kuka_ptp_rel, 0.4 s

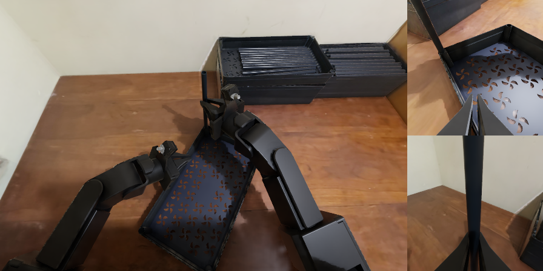R joints -3 2 20 -103 -8 19 24, 535 21 160, 75 64 -14, 65 -76 1, 10. L joints -9 -22 -15 106 17 -39 -26, 418 73 57, 48 -75 -45, -85 -52 -4, 6. Torso joints 60. Base. Camera 221 28 537, 49 0 -87, -1 -100 0

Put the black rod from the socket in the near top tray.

R: PTP_REL {A1 -0.91, A2 0.48, A3 0.17, A4 -2.28, A5 -0.71, A6 0.27, A7 1.68}
R: GRIP(0.0)
L: PTP_REL {A1 0.01, A2 -0.11, A3 -0.08, A4 -0.22, A5 -0.02, A6 -0.08, A7 0.36}
L: GRIP(5.6)
